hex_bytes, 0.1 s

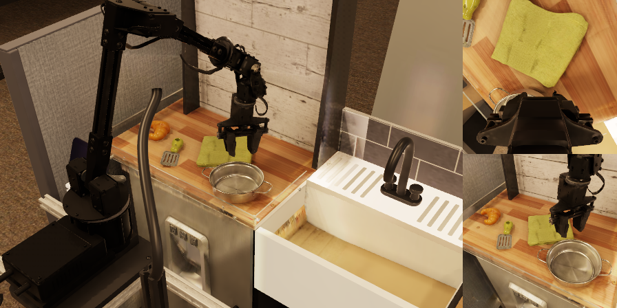R 11 618 893, -8 99 -7, 94 10 33, 32. Camera 673, -1 58 82, 100 1 0

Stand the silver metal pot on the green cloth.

7B68237EB80C803778617
